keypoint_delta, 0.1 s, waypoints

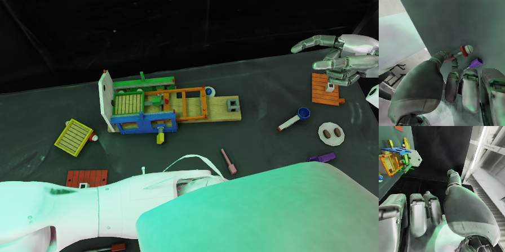R 246 487 367, -96 13 -23, 12 -56 -82, 81, tips -59 -49 200, -58 -147 201, -25 -78 97, -5 -81 92, 14 -86 82. L 91 762 82, -20 97 -13, 83 24 50, 9, tips -42 85 191, -43 102 192, -27 76 99, -5 78 94, 13 84 84. Camera 799, 0 91 42, 100 0 0

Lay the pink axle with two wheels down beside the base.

R500500501500505501502498495t500499500i500501500m500500500 L500498500492498497507502506t500500500l500500500
